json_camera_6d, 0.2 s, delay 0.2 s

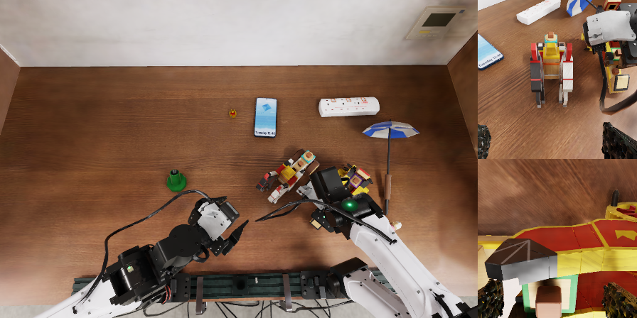R 264 133 795, 28 8 96, 63 -76 -12, 62. L -13 123 661, 67 -40 63, 67 69 -27, 74. Camera 860, 1 -39 -92
{"right": {"position": [0.264, 0.133, 0.795], "rotation": [-0.722, -0.640, 0.263, 0.634, -0.764, -0.119], "gripper": 0.062}, "left": {"position": [-0.013, 0.123, 0.661], "rotation": [0.327, -0.603, -0.728, 0.670, 0.691, -0.272], "gripper": 0.074}}

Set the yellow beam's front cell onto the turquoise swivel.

{"right": {"position": [0.261, 0.133, 0.795], "rotation": [-0.724, -0.639, 0.261, 0.638, -0.764, -0.100], "gripper": 0.062}, "left": {"position": [-0.013, 0.123, 0.661], "rotation": [0.327, -0.603, -0.728, 0.670, 0.691, -0.272], "gripper": 0.074}}
